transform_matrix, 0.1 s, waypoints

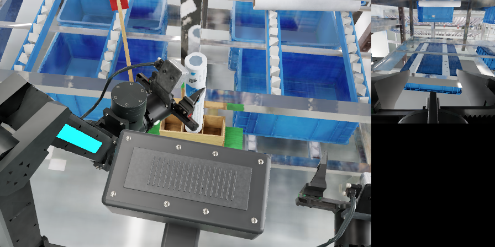R 247 -257 185, 100 -1 -7, 1 100 -4, 86. L 404 38 85, 78 -56 -27, 57 82 -3, 43. Camera 6 -24 767, 41 8 -91, 19 -98 0
right matrix: -0.069 0.011 0.998 0.247 -0.042 0.999 -0.014 -0.257 -0.997 -0.043 -0.068 0.185; gripper: 0.086
left matrix: -0.239 0.574 0.783 0.404 0.135 0.818 -0.558 0.038 -0.962 -0.028 -0.273 0.085; gripper: 0.043

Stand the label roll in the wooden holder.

right matrix: -0.069 0.012 0.998 0.247 -0.041 0.999 -0.014 -0.257 -0.997 -0.042 -0.068 0.185
left matrix: -0.244 0.572 0.783 0.404 0.132 0.820 -0.557 0.038 -0.961 -0.032 -0.276 0.067; gripper: 0.000
